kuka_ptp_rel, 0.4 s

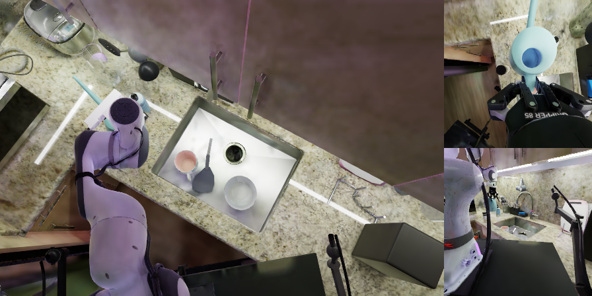R joints 21 30 -16 -96 23 133 130, 709 113 262, 16 18 -97, 66 -75 -3, 26. Camera 344 -139 1372, 23 -3 -97, -17 -99 0

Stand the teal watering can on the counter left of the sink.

PTP_REL {A1 0.90, A2 17.97, A3 0.50, A4 26.60, A5 -0.25, A6 -7.38, A7 13.39}
GRIP(0.0)
